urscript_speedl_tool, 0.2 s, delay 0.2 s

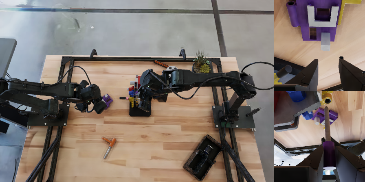R 4 797 344, -59 79 17, -26 1 -96, 11. L -199 940 389, 38 85 36, -65 -4 76, 19. Camera 1030, 0 91 41, 100 0 0

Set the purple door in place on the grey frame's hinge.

speedl(in_tool([0.000, 0.000, 0.000, 0.00, 0.00, 0.00]), a=5) # right
rq_move(255) # right
speedl(in_tool([-0.004, -0.003, 0.101, -0.06, 0.04, 0.05]), a=5) # left
rq_move(158) # left
